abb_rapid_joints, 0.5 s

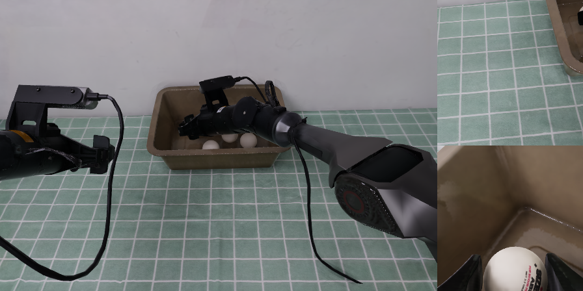R joints 32 150 -124 40 19 -31, 557 95 58, 55 59 -60, 59 -78 -22, 38. L joints -4 75 -43 -12 18 11, 355 258 191, 70 -8 -71, -11 -99 1, 99. Camera 10 22 557, 69 2 -72, 0 -100 -3
T_ROB_R: MoveAbsJ [32.1,150.3,-123.8,39.8,19.0,-31.4], vmax, fine, tool0;
T_ROB_R: g_MoveTo 38.3;
T_ROB_L: MoveAbsJ [-3.9,75.0,-43.3,-12.4,17.8,11.3], vmax, fine, tool0;
T_ROB_L: g_MoveTo 99.4;

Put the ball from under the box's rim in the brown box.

T_ROB_R: MoveAbsJ [32.3,152.0,-126.5,37.1,18.7,-29.0], vmax, fine, tool0;
T_ROB_R: g_MoveTo 50.9;
T_ROB_L: g_MoveTo 100.4;
